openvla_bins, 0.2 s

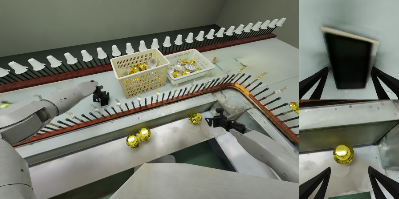R 497 152 755, -11 -13 98, 98 -14 9, 79. L -432 7 881, -1 53 85, 97 -19 13, 89. Base. Head 0 58. Camera 945, 0 -53 -85

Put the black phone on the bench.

128 128 128 128 128 128 227 128 127 127 127 128 128 253 128 128 128 128 128
